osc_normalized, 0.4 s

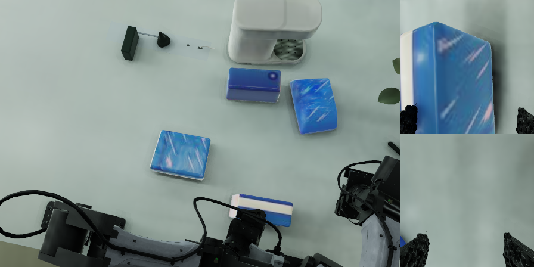R 218 -325 68, 26 4 -96, -96 3 -26, 63. L 81 -127 88, 52 -40 -76, -82 3 -57, 81. Camera 57 -2 1072, 21 5 -98, 22 -98 0

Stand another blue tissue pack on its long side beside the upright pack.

[0.000, 0.000, 0.000, 0.000, 0.000, 0.000, -0.33, 0.018, -0.048, 0.143, -0.052, 0.112, 0.010, -0.73]
